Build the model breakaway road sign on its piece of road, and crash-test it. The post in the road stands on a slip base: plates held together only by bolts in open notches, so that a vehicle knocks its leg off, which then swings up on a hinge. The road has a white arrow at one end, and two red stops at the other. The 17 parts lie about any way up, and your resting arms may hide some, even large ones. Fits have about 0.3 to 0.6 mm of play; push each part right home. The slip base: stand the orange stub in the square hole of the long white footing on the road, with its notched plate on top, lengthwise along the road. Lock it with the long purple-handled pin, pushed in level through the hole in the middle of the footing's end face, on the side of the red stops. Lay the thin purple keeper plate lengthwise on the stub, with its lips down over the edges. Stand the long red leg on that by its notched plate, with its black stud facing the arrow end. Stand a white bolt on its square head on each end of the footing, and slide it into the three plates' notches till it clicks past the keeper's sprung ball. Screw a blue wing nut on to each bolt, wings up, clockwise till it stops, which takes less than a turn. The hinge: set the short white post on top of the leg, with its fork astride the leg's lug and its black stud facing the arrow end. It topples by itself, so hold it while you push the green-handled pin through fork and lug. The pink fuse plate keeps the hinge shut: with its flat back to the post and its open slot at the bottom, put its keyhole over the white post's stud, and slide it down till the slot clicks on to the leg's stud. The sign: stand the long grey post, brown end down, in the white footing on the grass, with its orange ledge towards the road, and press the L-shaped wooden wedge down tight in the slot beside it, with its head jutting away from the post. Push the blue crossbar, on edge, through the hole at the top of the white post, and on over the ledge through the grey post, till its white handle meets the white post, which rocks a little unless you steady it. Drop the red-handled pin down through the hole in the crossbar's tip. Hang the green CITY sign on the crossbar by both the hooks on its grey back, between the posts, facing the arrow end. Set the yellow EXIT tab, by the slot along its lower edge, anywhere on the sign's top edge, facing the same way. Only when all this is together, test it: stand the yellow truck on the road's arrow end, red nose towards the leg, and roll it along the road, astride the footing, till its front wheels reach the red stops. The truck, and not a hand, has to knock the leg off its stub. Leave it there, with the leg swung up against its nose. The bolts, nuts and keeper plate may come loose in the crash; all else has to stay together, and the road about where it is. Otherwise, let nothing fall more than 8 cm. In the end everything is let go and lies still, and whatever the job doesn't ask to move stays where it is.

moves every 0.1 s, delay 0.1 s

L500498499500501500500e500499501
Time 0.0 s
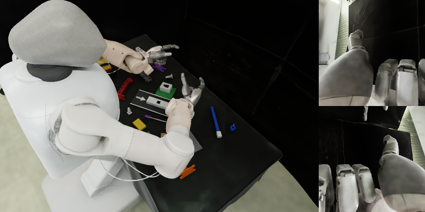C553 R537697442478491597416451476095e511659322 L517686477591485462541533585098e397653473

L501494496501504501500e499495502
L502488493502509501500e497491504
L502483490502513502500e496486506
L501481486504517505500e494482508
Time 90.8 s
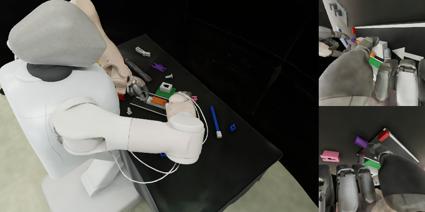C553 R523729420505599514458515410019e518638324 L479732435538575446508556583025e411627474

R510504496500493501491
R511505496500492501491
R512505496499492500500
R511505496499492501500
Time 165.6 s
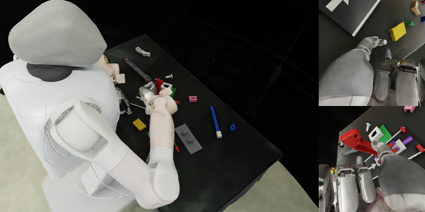C553 R496700426535528589593502463040e499670298 L456730419580551467463498407027e377644478

L506503497
L506503497
L504502499
L501501500500500500483
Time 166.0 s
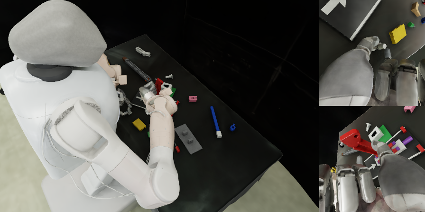C553 R496700426535528589593502463040e499670298 L458731418580551467463498407027e380644478

L500500500500500500483
hold
hold
hold
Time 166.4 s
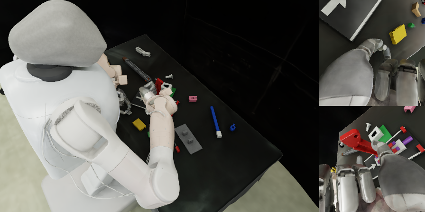C553 R496700426535528589593502463041e499670298 L458731418580551467463498407010e381645478

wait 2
L500500500500500500493
L500499500500500500493
L500498500500500500493
L500497500
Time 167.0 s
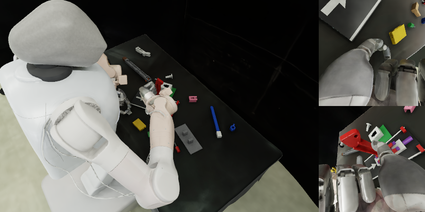C553 R496700426535528589593502463041e499670298 L458731418580551467463498407009e380644478

L500491500
L500487500
L501486500
L500490500
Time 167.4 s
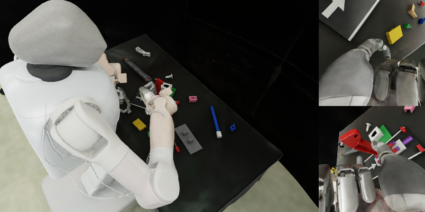C553 R496700426535528589593502463041e499670298 L458727418580551467463498407009e379643478

L500495501
Le503495501
Le504496501
hold
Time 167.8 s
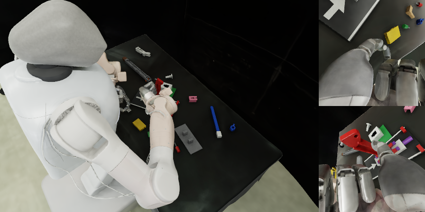C553 R496700426535528589593502463041e499670298 L458725418579551467463498407009e379641479

hold
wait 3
R497503499500499499500e500499499
R491509497501495499500e502497499
R483517493502490499500e505493499
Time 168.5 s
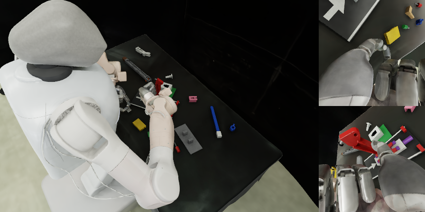C553 R495701426534527590593502464041e499669298 L458725418580551467463498407009e379641479

R477525487501485499500e506490498
R474530480499483500500e507489498
R474532474498483501500e506489497
R478530470497484503500e505490497
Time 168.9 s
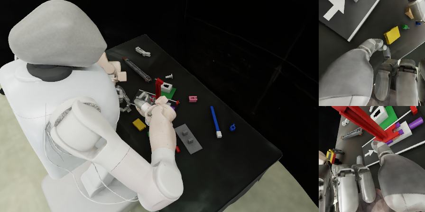C553 R484712419513526596599502486041e501666298 L458725418580551467463498407009e379641479

R483524473496488503500e504491497
R490515482497493502500e503495498
R496506493499497501500e501498499
R500501499
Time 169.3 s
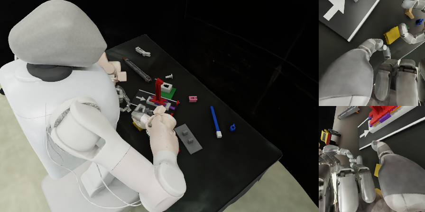C553 R478721410498530595600506501041e503663297 L458725418580551467463498407009e379641479

R500500500
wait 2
L507494501500498499494e498501500
L520479504501494498494e492502499
L526468507502492497494e488502499
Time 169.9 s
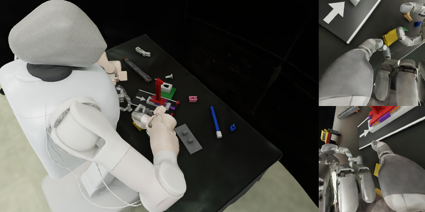C553 R478721410497530595600506501041e503663297 L461722418581550470466498406009e378641479

L519474506501494498494e490501499
L506490503e496501499
hold
hold
